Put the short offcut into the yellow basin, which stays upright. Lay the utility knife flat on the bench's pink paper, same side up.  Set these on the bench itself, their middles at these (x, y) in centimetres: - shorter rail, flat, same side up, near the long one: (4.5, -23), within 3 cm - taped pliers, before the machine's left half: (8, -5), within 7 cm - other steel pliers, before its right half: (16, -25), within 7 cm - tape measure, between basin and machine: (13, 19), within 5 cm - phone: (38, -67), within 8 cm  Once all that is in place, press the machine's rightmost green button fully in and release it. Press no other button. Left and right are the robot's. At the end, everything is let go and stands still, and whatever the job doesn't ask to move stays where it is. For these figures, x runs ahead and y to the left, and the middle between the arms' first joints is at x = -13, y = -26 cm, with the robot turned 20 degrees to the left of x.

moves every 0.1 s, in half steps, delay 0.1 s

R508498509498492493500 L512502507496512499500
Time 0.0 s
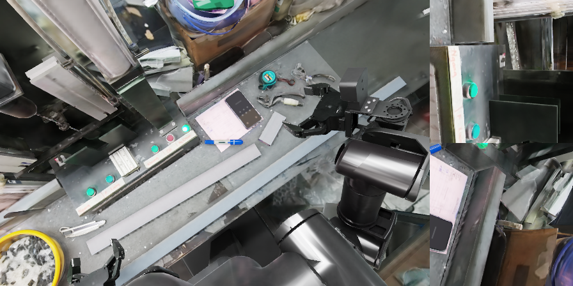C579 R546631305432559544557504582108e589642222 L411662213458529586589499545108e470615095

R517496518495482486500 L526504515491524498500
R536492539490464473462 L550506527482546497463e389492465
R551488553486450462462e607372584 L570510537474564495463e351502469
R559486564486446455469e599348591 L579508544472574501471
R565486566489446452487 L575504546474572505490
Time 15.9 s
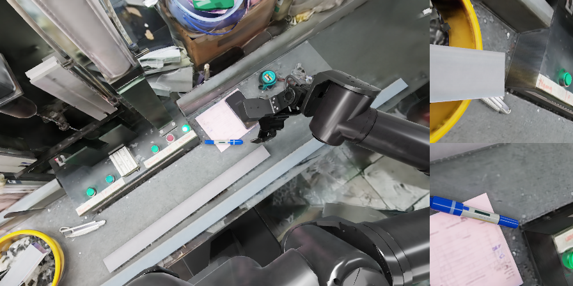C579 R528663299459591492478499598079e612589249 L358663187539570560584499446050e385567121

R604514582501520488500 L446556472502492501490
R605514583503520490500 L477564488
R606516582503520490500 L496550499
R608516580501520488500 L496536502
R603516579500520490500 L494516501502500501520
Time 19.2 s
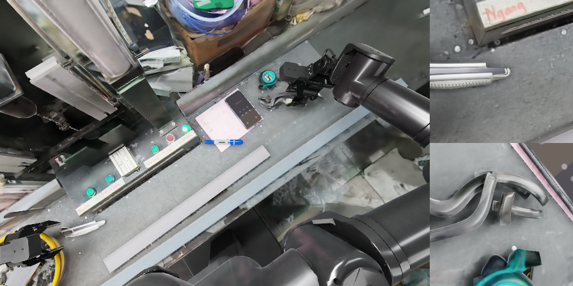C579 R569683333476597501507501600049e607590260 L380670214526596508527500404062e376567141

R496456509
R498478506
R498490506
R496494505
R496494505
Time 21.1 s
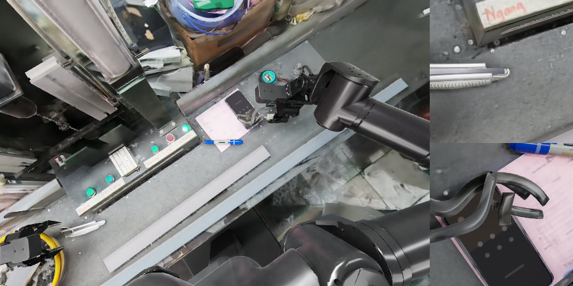C579 R543676310474597501494498600049e609590255 L380670214526596508527500404062e376567141

R398502402497482500490
R395500407499482502490
R392502407500482500490
R392500410498482499490
R392500414498480499490
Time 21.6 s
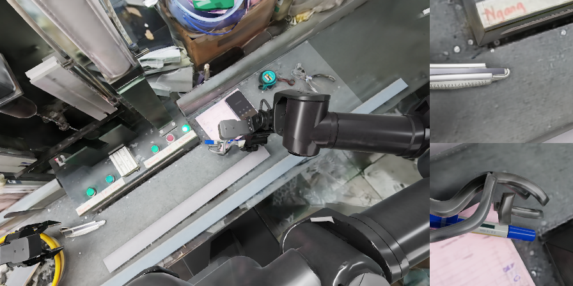C579 R519676289474596497482498598049e602589266 L380670214526596508527500404062e376567141

R391500422501480498490
R391500422500480497490
R391502422498482499490
R390504423500482500490
R388504422498482499490e335488552
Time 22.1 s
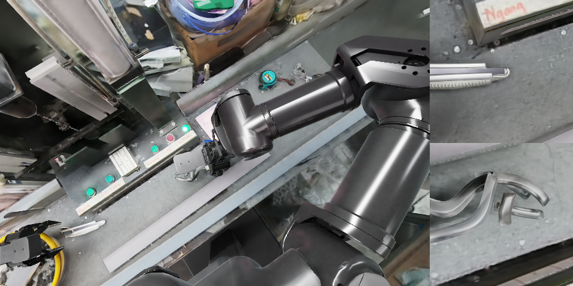C579 R491676269475597493468498595049e570580292 L380670214526596508527500404062e376567141

R386504425498482499490e332492532
R385504430500484500490
R383504430500484500490
R381502432500482500490
R380502433500484500490
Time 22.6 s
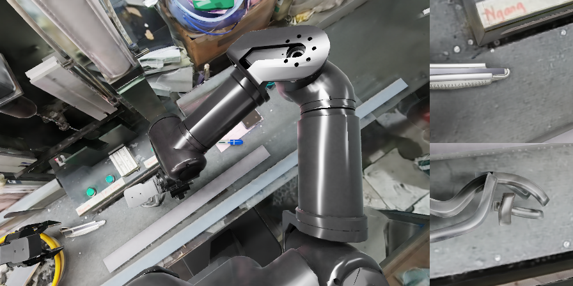C579 R458676250476597490453498588049e527579296 L380670214526596508527501404062e376567141

R381502432498484499490
R392510437500486500490
R402518444500488500490
R445542467500492500490
R480558487e481562486
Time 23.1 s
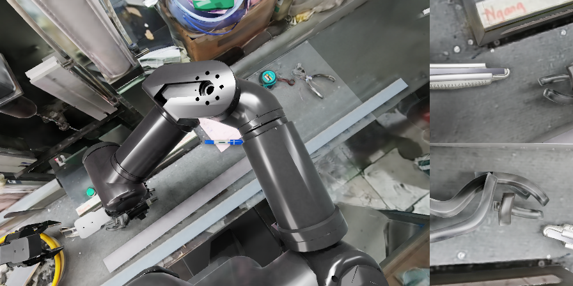C579 R434679237477596487444498583049e501582287 L380670214526596508527501404062e376567141

R507556498e501562498
R506542492
R502520497498500499520
R502508497498500499520
R502504497498500499517e504518501
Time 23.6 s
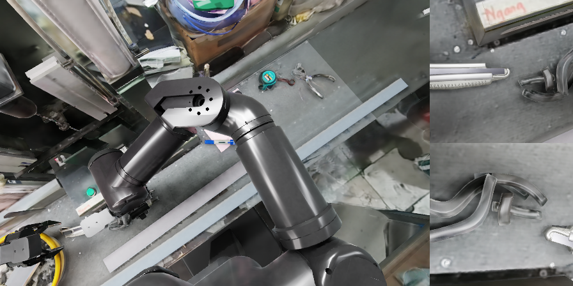C579 R433688237477596487444498583057e499591286 L380670214526596508527501404062e376567141

R503504500501500498505e504518501
R504504498
R504504498
R503502500
hold
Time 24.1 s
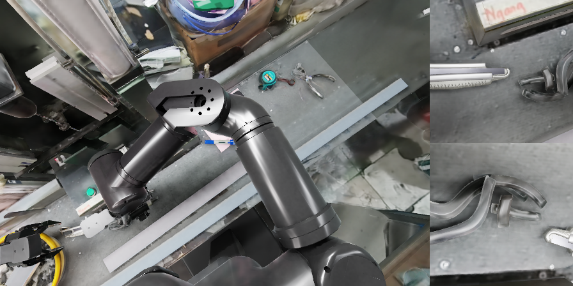C579 R433688236478597487444498583068e499592286 L380670214526596508527501404062e376567141

hold
hold
hold
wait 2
R500486500
R500470500
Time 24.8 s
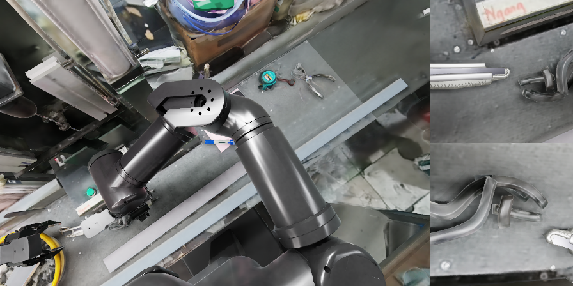C579 R434687236478597487444499583068e500592286 L380670214526596508527501404062e376567141

R502440504499502502500
R506418509e519466514
R532428524502514501532e544478528
R559450531502524501532
R591478545500534497523
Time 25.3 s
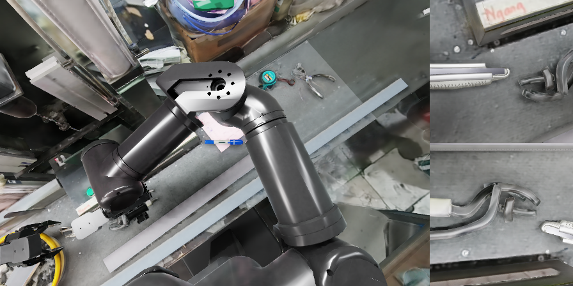C579 R439674239477597489450499587084e507587290 L380670214526596508527501404062e376567141

R605490553500540497507
R616500559500542497500
R620500557500542497500
R619500558500544497500
R615500560500544497500
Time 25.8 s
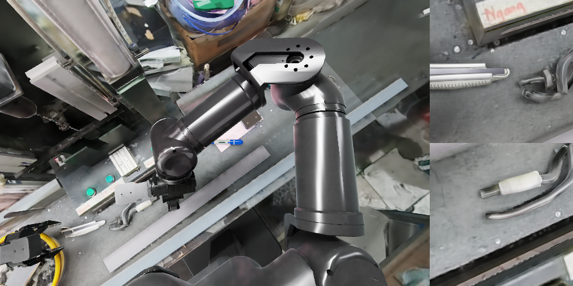C579 R466671253476597498484498599099e538587298 L380670214526596508527501404062e376567141

R612502564498544496500e649488481
R610500567498544496500e648486465
R607498574500544497500
R604498578501546498500
R597498584501544498500
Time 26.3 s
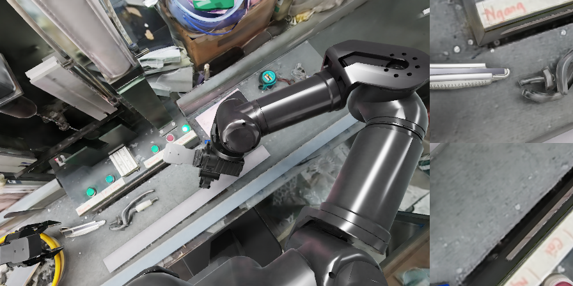C579 R494671271480598506523499597099e573586291 L380670214526596508527501404062e376567141

R590498590498542499500
R580498600498544499500
R576496606501544498500
R569496609501542498500
R565496613498540499500
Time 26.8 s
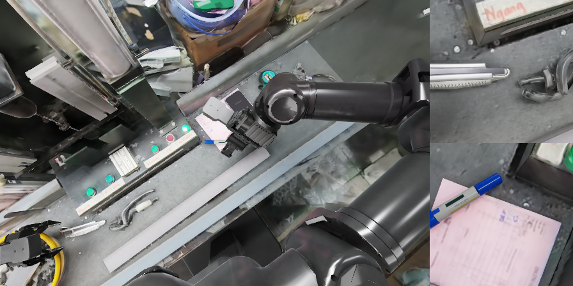C579 R515671294485598512557499582099e594586277 L380670214526596508527501404062e376567141

R561496615498540499500
R560496614500540500500
R542496584500530500500
R530496557500520500500
R513498527500508500500
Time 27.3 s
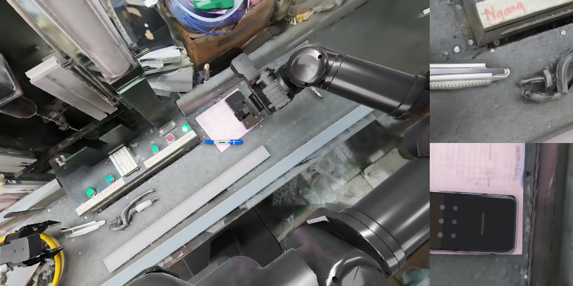C579 R530671318491599514579499561099e596585274 L380670214526596508527501404062e376567141

R502498511
R496498502
R497498500
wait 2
R492526501
R486556502
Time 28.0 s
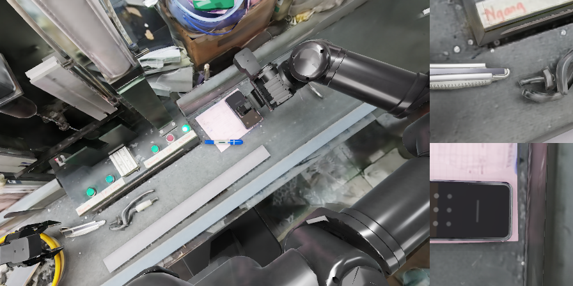C579 R530671321490598515581499559099e596585275 L380670214526596508527501404062e376567141

R488576499
R493580500
R496564502
R500548500
R500532500
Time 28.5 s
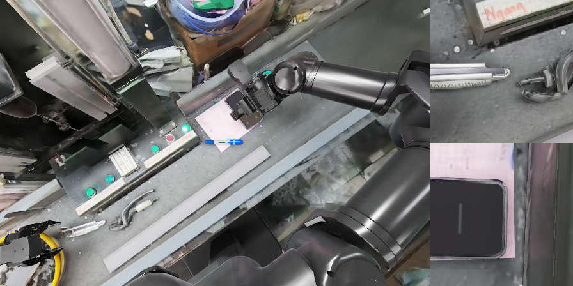C579 R527686322490598515581499559099e591587280 L380670214526596508527501404062e376567141

R501524498
R503514500500502500460
R503506500500502500460
R503504500500502500467
R501504498500500500484
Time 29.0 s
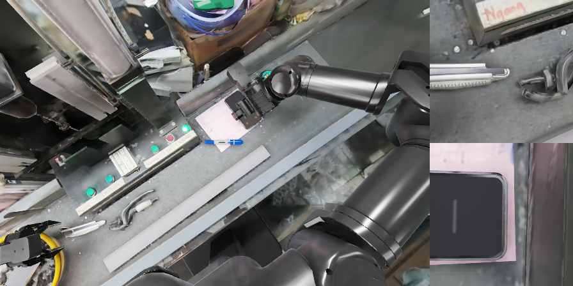C579 R527690323490598515581499559075e590588281 L380670214526596508527501404062e376567141

R501502498500500500484
R501502498498500499483
R501492498
R501480498
R499454502
R495434506
R494440508
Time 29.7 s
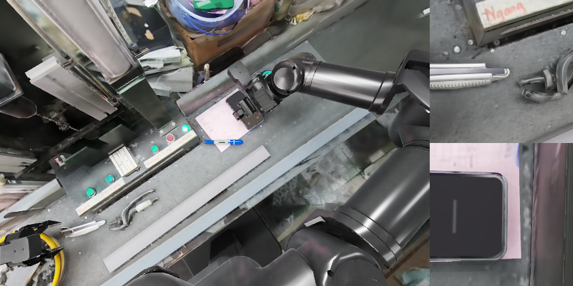C579 R528685321492599513581499559075e591587280 L380670214526596508527501404062e376567141

R495458506
R496478505
R496490505
R499496504
R499496504
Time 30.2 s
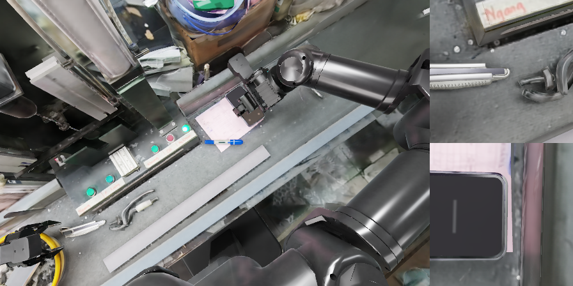C579 R527678322491599514581499559075e592586279 L380670214526596508527501404062e376567141

R499496504
R498496503
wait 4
R519494504500494500490
R536488509500490500490
R575476523503480500490
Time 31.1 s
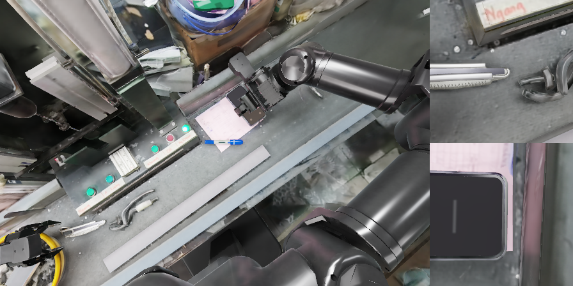C579 R529677323490599513579499561075e594586277 L380670214526596508527501404062e376567141

R601468528502470501490
R619474534503468500490
R619486534503466500490
R623508529500464500490
R631524528500462500490
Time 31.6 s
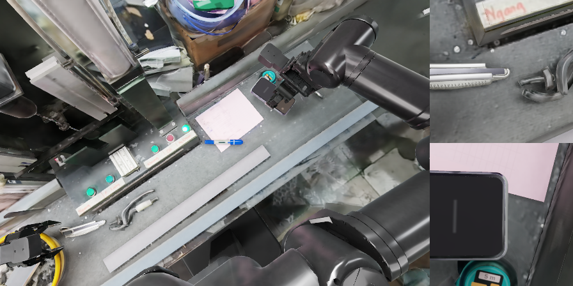C579 R554673330486598512560499580075e602586267 L380670214526596508527501404062e376567141

R627548517500466497490e527506457
R617564510496472495490
R563570499495486496490
R525568496
R500552493
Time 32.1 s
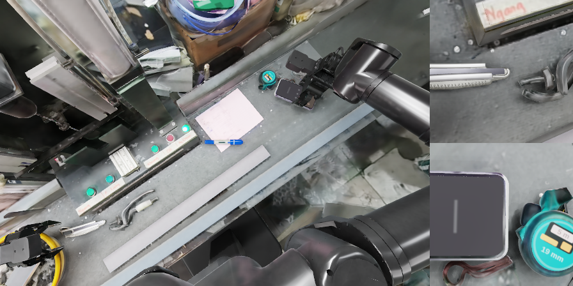C579 R576686336484598509540498591075e606587261 L380670214526596508527501404062e376567141

R505538494
R504520495498500499520
R502510494497498500520
R502504497500498500517
R504504495500500500506
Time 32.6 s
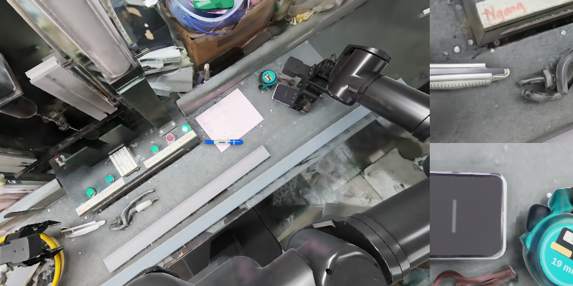C579 R576690336484598509540498592091e605588264 L380670214526596508527501404062e376567141

R504504495
R502504494
R501504496
hold
hold
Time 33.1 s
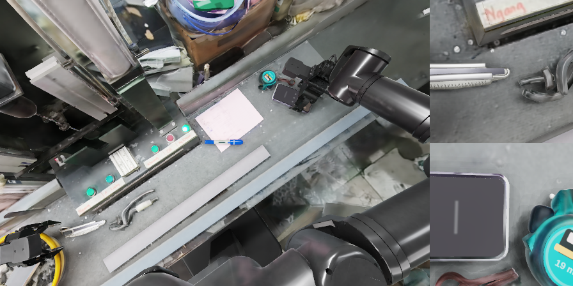C579 R576690335484598508540499592094e605588263 L380670214526596508527501404062e376567141

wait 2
R500480500
R501462498
R489436512500512500500
R477422518502524501500
R449432535503546502495
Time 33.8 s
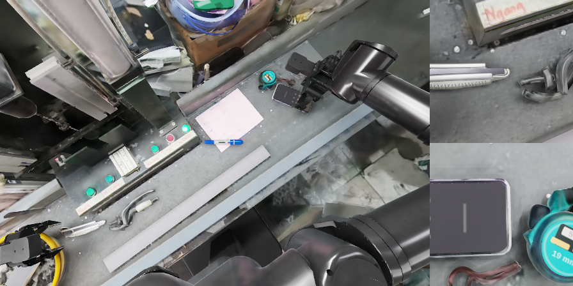C579 R575681335486599508548500588094e605587263 L380670214526596508527501404062e376567141

R439450545504564501495
R451468533502540501500
R452468534502544501500
R446468539500566500500
R427456548500580500500e447484561
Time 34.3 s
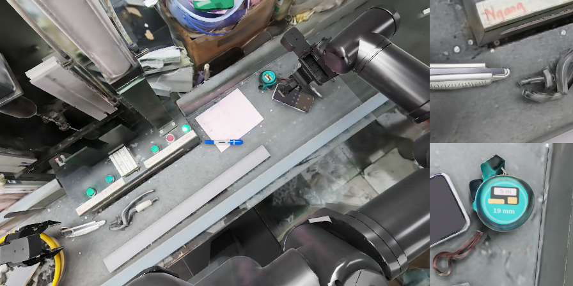C579 R565674342490598515580499561090e600586270 L380670214526596508527501404062e376567141

R425454551500588500500e452488551
R436460542498576499500e461492539
R451466533496564499500e470494530
R474482518497534500500
R494496505500508500500
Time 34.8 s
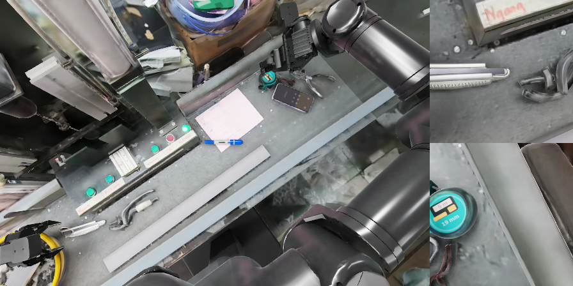C579 R551666350499599517599499511090e592584279 L380670214526596508527501404062e376567141

hold
hold
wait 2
R496532505500498500500
R495564506500494500500
R500572503
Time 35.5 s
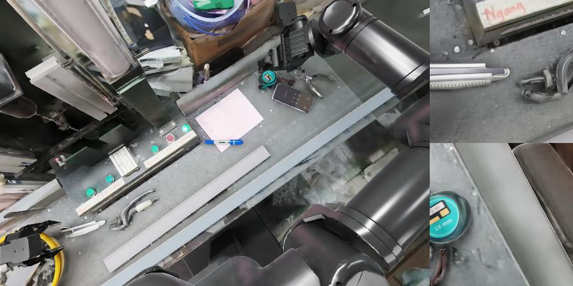C579 R550669351498598518599500511090e591584280 L380670214526596508527501404062e376567141

R502560504
R501550506
R502546504
R503538502
R503530502
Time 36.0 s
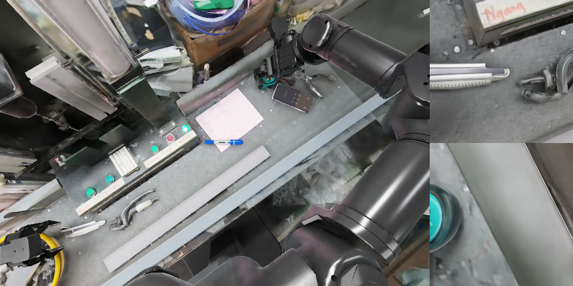C579 R550683353498598518599499513090e586586284 L380670214526596508527501404062e376567141

R502518501498500499460
R503508500498500499460
R500502500500500500466
R500502497500500500484
R500502497500500500484
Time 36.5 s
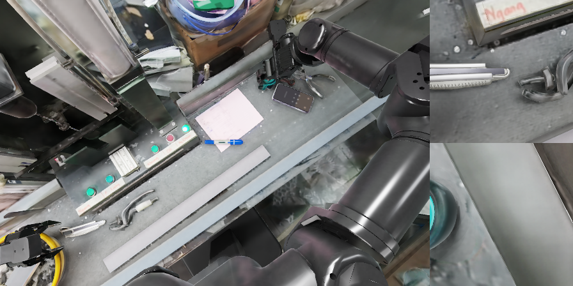C579 R550685353499598518599499513063e585587285 L380670214526596508527501404062e376567141

R500502497500500500484
R498490496
R498480493
R493454492
R488432493
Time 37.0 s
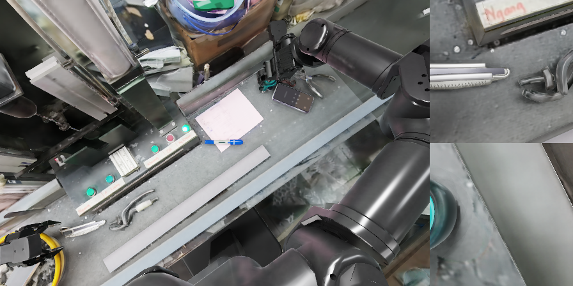C579 R551683351500599517599498513063e586586284 L380670214526596508527501404062e376567141

R486438499
R489454502
R496476502
R496488505
R498494503
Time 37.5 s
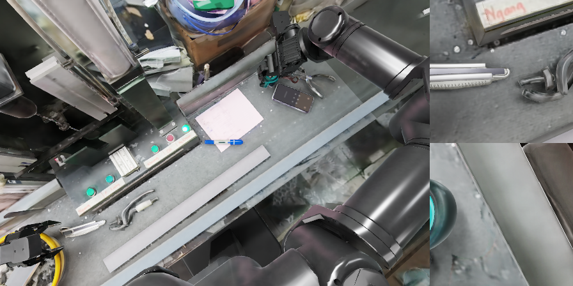C579 R549674350499599517599499513063e589585281 L380670214526596508527501404062e376567141

R498494503
R498494503
R498494506
R499496504
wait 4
R493500482
R487500463
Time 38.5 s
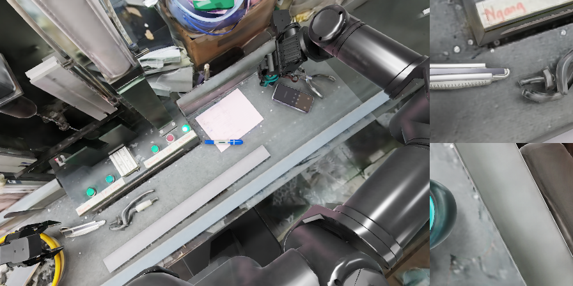C579 R549673350499598518599499512063e590585280 L380670214526596508527501404062e376567141

R474502424500496500490
R466502395
R457502376499494502490
R457504373499494502490
R452506377497494500490
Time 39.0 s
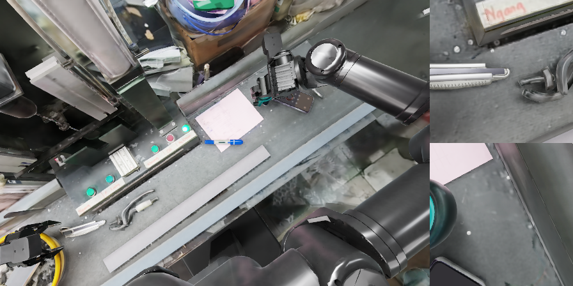C579 R541673329499598519599498515063e599587271 L380670214526596508527501404062e376567141

R445506379497494500490
R432504390
R423504396497494500490
R410506406497492500490
R402506410497492500490
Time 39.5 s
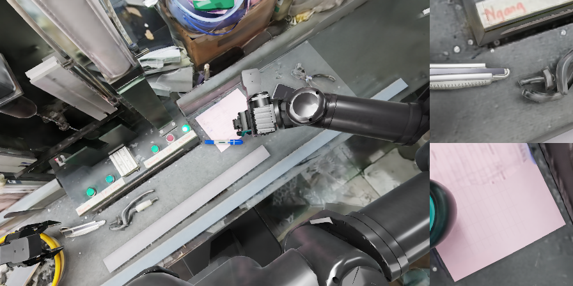C579 R522673301498598519598499519063e599588271 L380670214526596508527501404062e376567141

R398506412497492498490
R397506414497492498490
R397506414498492499490
R400506413498492499490
R398506412497492500490
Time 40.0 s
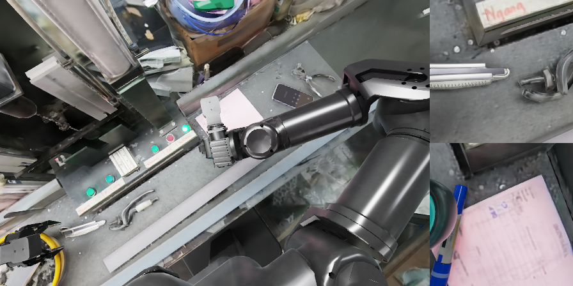C579 R498673283497598519597499522063e579588287 L380670214526596508527501404062e376567141

R396504415497492500490e338504557
R410514423498492499490e344504539
R423522440501492498490
R461544466
R489556484
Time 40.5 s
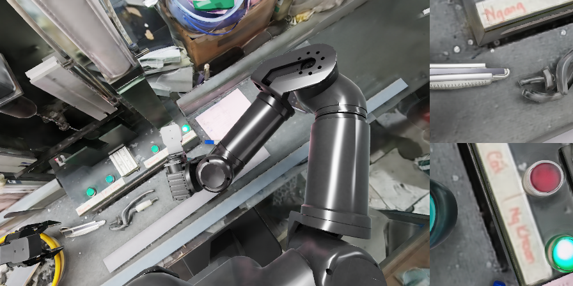C579 R476676266496598518596499527063e546591298 L380670214526596508527501404062e376567141

R505552496e478510499
R505538496e480502500
R506518499501500498514
R503506500500500500514
R501502498500500500512
